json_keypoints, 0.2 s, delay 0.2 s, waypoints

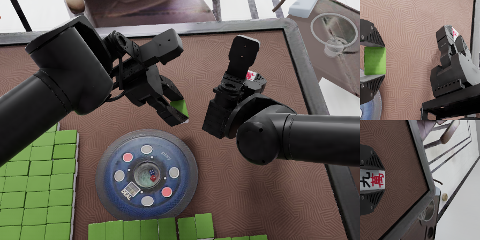R 651 -171 71, 72 -36 -60, -45 -90 0, 35. L 566 3 79, 6 -49 -87, -99 -12 0, 49. Camera 161 28 752, 49 -3 -87, -7 -100 0
{"right": {"points": [565.1, -128.1, 142.6, 663.2, -146.7, 70.6, 638.7, -195.8, 70.9]}, "left": {"points": [558.7, 62.0, 183.0, 531.9, -1.4, 78.9, 600.1, 6.7, 79.1]}}

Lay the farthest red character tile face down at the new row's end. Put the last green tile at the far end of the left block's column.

{"right": {"points": [565.4, -128.3, 143.3, 655.6, -162.6, 71.3, 646.7, -180.5, 71.4]}, "left": {"points": [543.1, 110.8, 193.0, 555.4, 50.6, 89.1, 579.7, 61.3, 89.1]}}
